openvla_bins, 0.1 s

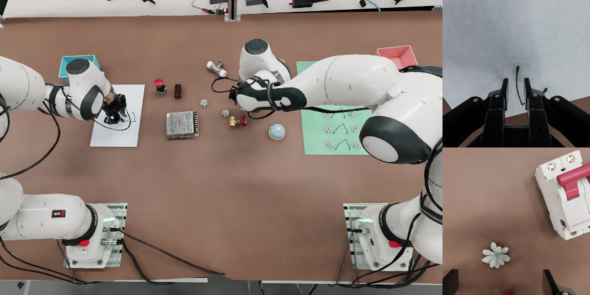R 106 -171 1104, 2 35 94, 95 28 -12, 88. L -415 -126 1110, 3 33 94, 34 -89 30, 23. Camera 1032, -3 -33 -94

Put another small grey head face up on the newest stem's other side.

128 129 131 128 128 128 255 128 128 128 128 128 128 63
